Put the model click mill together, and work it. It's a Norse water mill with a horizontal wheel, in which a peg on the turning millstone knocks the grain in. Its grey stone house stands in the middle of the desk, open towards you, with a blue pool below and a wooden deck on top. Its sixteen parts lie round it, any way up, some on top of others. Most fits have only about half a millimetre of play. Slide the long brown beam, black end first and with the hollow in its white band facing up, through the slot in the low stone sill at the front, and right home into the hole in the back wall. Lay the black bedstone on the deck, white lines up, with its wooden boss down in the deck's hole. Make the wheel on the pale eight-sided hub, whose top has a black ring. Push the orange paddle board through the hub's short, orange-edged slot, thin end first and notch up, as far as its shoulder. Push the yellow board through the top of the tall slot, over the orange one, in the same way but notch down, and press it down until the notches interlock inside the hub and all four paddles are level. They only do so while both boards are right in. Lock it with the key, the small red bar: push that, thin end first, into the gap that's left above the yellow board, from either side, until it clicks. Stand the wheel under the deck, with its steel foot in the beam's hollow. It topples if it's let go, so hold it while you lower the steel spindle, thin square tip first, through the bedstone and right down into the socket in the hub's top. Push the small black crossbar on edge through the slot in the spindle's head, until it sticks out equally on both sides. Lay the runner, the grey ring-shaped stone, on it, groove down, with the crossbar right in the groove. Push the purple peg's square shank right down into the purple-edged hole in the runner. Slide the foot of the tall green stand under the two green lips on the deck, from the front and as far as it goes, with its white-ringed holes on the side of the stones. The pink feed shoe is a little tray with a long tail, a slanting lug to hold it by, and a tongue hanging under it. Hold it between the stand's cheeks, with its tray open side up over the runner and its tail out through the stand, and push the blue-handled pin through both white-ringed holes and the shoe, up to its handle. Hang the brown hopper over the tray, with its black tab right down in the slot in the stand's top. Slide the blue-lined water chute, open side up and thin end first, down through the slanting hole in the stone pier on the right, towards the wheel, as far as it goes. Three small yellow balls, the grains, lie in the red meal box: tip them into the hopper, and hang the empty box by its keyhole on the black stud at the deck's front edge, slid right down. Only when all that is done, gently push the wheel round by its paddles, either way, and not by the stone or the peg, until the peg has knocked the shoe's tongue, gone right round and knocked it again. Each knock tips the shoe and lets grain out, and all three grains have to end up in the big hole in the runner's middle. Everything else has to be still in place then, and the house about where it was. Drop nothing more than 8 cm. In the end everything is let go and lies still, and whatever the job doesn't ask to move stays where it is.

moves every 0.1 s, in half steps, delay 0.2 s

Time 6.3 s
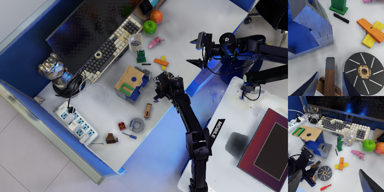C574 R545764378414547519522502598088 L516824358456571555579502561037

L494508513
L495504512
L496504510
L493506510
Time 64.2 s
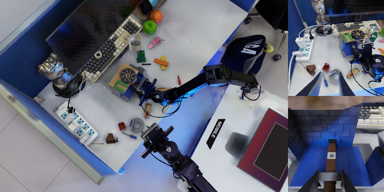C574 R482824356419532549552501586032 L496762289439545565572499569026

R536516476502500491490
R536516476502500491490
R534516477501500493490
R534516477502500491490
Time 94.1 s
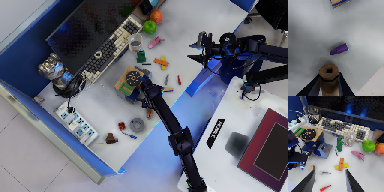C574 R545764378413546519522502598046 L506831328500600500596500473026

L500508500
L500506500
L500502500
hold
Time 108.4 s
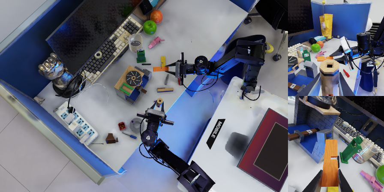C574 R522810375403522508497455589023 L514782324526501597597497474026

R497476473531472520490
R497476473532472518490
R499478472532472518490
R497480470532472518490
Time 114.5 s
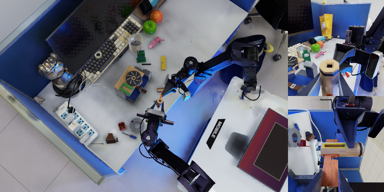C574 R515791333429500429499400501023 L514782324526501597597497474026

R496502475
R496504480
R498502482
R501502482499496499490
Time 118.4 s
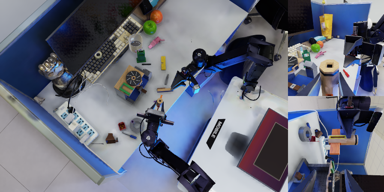C574 R527791343427510432488401498044 L514782324526501597597497474026

R508502510501500493500
R509504508501500493500
R509500508503500494500
R511500512504502490500 L524500519500506500490
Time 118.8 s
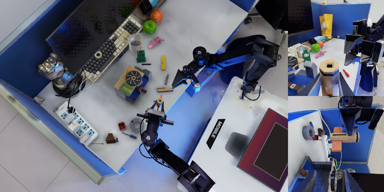C574 R528791345427514433484401498044 L514782324526501597597497474026

R513500515504502487500 L547500537501512501490
R515504516503502484500 L560500549501516501490
R517506523505504480500 L559502548500516500490
R520508529506504476500 L559500545501518501490
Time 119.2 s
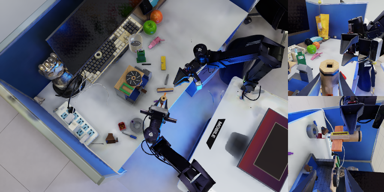C574 R530791348427520435478403496044 L519782328531501595595497469026

R521508530507506474500 L559502542500520500490
R521514530507506471500 L557502544500520500490
R518516530506506470500 L560502547499518501490
R517518532506506470500 L560502544499516501490
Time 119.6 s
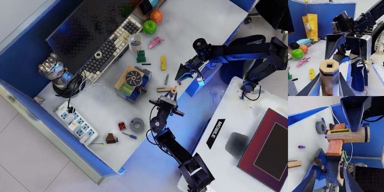C574 R534791353428532438464407493044 L531782337542500591591498458026

R513522536508508467500 L534504525500508500490
R511528542508508461500 L508504510
R506536544509508457500 L497502503
R505538542508508456500
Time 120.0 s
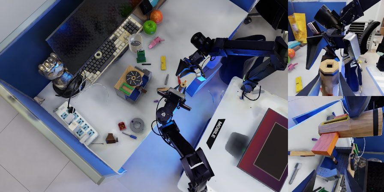C574 R536793360433549444447416491044 L541782343550501586586498450026

R500538535508508456500
R497538533508510456500
R493538531509510454500
R490538532509510454500
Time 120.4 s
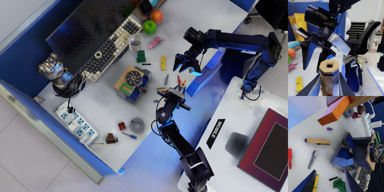C574 R535799369445568451426434490044 L540782344550501587587498450026

R489538530508512456500
R489540530508512456500
R489540530508512456500
R489542530508512456500
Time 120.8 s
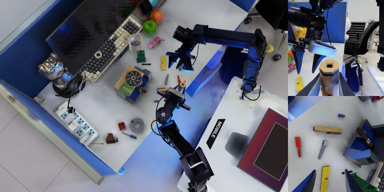C574 R531805376463584460411456491044 L540782344550500587587498450026

R486542530508510456500
R489540527505510459500
R498532520503508467500
R503528511503506476500
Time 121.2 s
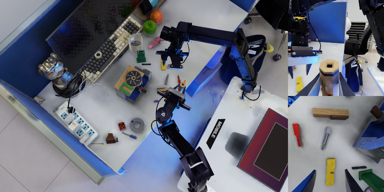C574 R525813383482593467402480495044 L540782344550500587587498450026

R502524507502504483500
R500522506501504484500
R502520504499504486500
R504518501499502489500
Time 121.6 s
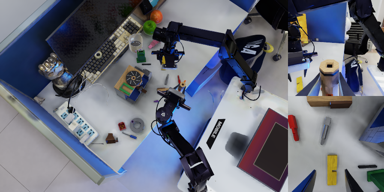C574 R523818386493595470400492498044 L540782344550500587587498450026

R504516501499502489500
R503514503501502490500
R504514501501502490500
R503512500500502492500
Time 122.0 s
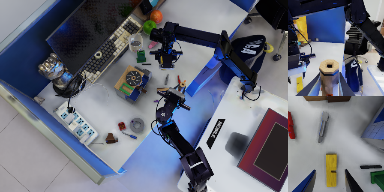C574 R522821387497596471400497500044 L540782344550500587587498450026

R506506497498500493500
R508504497498500493500
R508502497
R508502497
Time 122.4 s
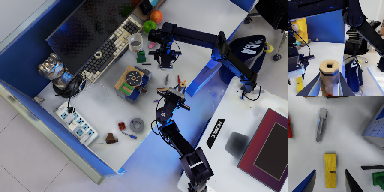C574 R521822388499596472400499500044 L540782344550500587587498450026

R508502497
R508502497
R506502497
R503502497
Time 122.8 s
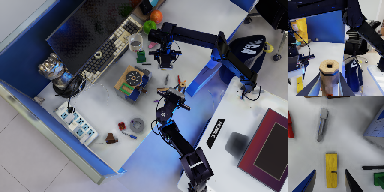C574 R522823388500596472400500500044 L540782344550500587587498450026

hold
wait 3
R498516496
R497528492499500501500
R495526493
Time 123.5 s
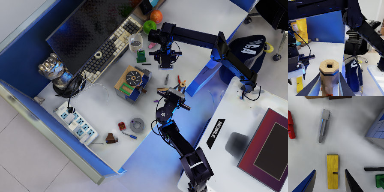C574 R522823387502596471400502500044 L540782344550500587587498450026

R494520495
R494516495
R493512493
R493508493
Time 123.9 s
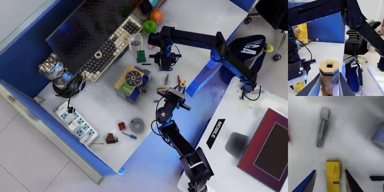C574 R523829386503596471400503500044 L540782344550500587587498450026

R494506495
R497506494
R497508494
R497508494
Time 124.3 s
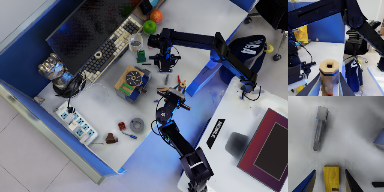C574 R522832385502596471400502500044 L540782344550500587587498450026

R494502497
R494496497
R494496497499502504466
R494496497499502504466
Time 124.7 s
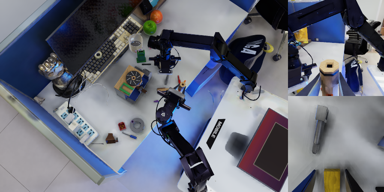C574 R523833385502596471400503500044 L540782344550500587587498450026

R499496499500500503479
R499496499500500503488
R499496499499500501488
R499496499499500501488
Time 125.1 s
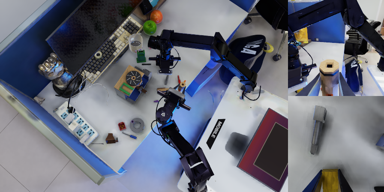C574 R522833385501596471400501501023 L540782344550500587587498450026

hold
hold
hold
hold
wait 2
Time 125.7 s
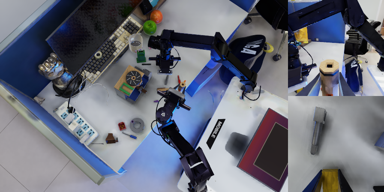C574 R522833384500596471400501501023 L540782344550500587587498450026

R500486500 L474500514
R500474500 L448498528
R500478500 L458502519
R500476497499504501490 L471506514
R498474493499508501490 L470504518
R495470493496522504490 L478504512
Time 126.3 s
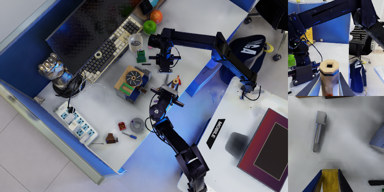C574 R522829384500596471400500501023 L532781348549500587587499451026

R494476495495534506490 L492504503
R488480495492540509490 L504502498
R484480497491542510490 L506502500
R483480495491542510490 L504504498
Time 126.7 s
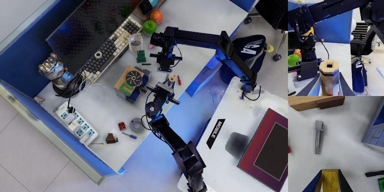C574 R522824383493595469401498515023 L528781350549500587587499451026

R484480494488542511490 L504504498
R484482494485542511490 L504502498
R481484494485542511490
R480482495483540509490
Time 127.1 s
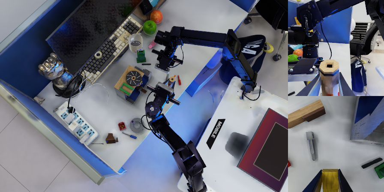C574 R520821381479592466409494541023 L528782350549500587587499451026

R481482494482540511490
R483482495479538511490
R480482495479538511490
R480480495476536511490
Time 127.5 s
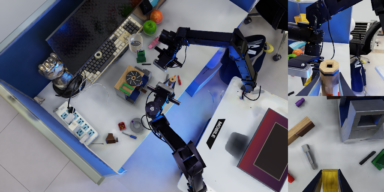C574 R519818380466587464422495563023 L528782350550500587587498450026

R481480494475536510490
R481480494472534510490
R481480494472534510490
R480480495469532510490
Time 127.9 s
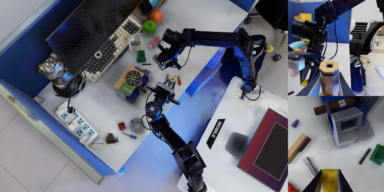C574 R517815378453580461438502579023 L529782350550500587587498450026

R480478495469530510490
R483478495468528509490
R481476494468528509490
R481476494465526509490
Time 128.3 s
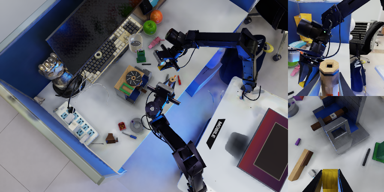C574 R515812377442570458455516588023 L529782350550500587587498450026

R480476495465524509490
R481476497464522507490
R481476494462522506490
R483476492461520505490
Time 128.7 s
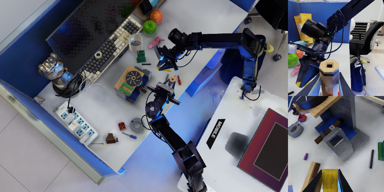C574 R513809375433559454469534589023 L529782350550500587587498450026

R483476492461516505490
R483474495461514505490
R483476495461514505490
R484478494458510502490
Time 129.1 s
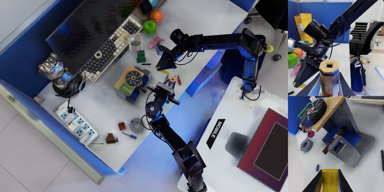C574 R511806373427546450479555581023 L529782350550500587587498450026

R485478492458508502490
R485478492457506499490
R484478491459504498490
R485478489457502496490
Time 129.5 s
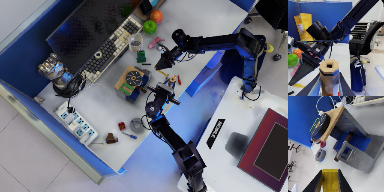C574 R509802371423532445484575565023 L529782350550500587587498450026

R485478487457500496490
R485476487459496495490
R487474485460494493490
R485472487461492492490
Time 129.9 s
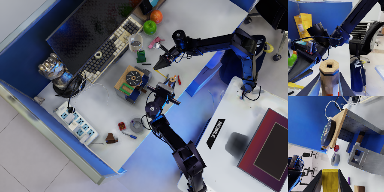C574 R507798369423518438488590542023 L529782350550500587587498450026

R484470485463490490490
R487470485464490489490
R488470484467490489490
R491478489477492493490
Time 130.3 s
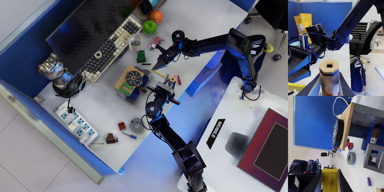C574 R505793366428507431493598517023 L529782350550500587587498450026

R497484489486496495490
R501488490491498498490
R502490489
R502488491496500502490
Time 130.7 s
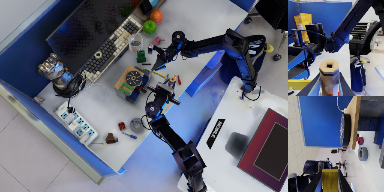C574 R505790363432501427500600502023 L529782350550500587587498450026

R502484491496500502490
R504484490496498502490
R501488493
R499492499
